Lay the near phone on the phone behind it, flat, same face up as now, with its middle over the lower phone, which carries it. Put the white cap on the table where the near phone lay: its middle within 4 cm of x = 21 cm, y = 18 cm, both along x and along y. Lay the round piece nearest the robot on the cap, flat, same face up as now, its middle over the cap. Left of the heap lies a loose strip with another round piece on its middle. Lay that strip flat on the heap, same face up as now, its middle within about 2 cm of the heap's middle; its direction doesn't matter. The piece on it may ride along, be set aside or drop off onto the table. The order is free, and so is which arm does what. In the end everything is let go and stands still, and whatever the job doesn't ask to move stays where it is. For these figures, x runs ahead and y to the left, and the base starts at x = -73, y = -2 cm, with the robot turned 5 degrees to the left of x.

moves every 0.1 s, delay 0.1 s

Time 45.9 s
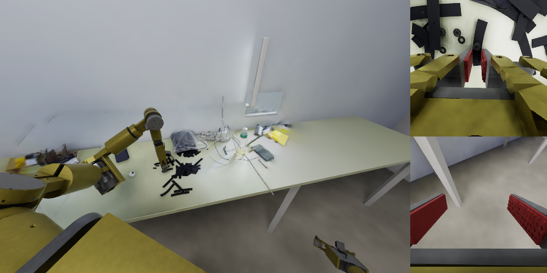C534 R656712324532567567591496460083e601645194 L441653392500600500547500412013e390601350 E524534

L507485502
L503496501
hold
hold
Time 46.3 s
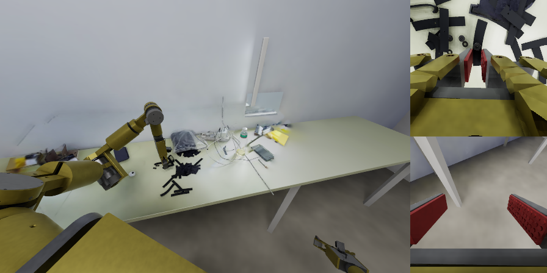C534 R656712324532567567591496460083e601645194 L442649392501600501547500412013e394598352 E524534

L509502501499503500500e507499502
L531506504499512499500e523496507
L554508508499521499500e539491511
L564507509500524500500e549486512
L559503508502523500500e546484509
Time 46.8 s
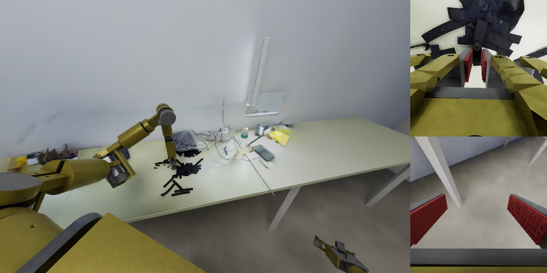C534 R656712324532567567591496460083e601645194 L461653395501600499522499403013e404596354 E524534

L539501505502516501500e531488505
L515500502501506501500e513494502
L503499501
hold
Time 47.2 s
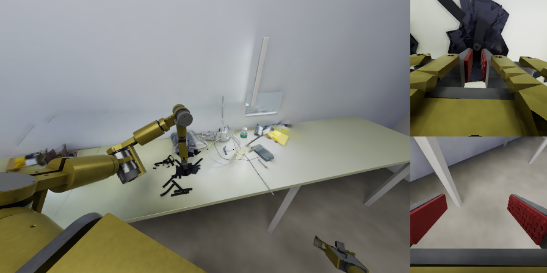C534 R656712324532567567591496460083e601645194 L471653396500600500509500400013e414592356 E524534

hold
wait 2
L500503500
L499505500499499499500
L499505500
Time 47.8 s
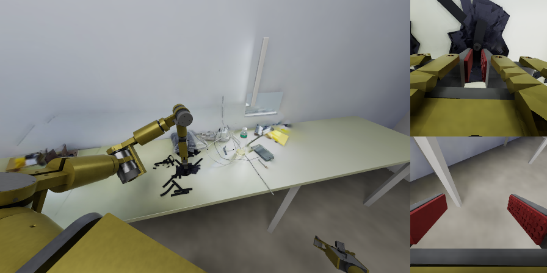C534 R656712324532567567591496460083e601645194 L471653396500600500509500400013e414592356 E524534

L499506500
L500504500500500500516
L500501500500500500516
L500500500500500500513
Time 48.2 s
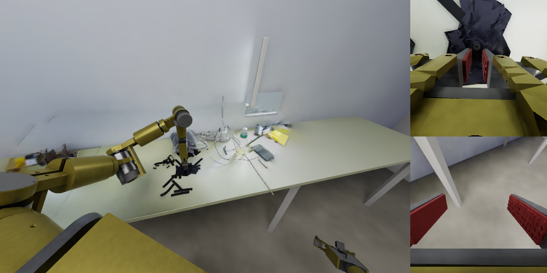C534 R656712324532567567591496460083e601645194 L471655396501600500509500400025e413593356 E524534

hold
hold
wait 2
L495477499500500500508
L490454499500500500508
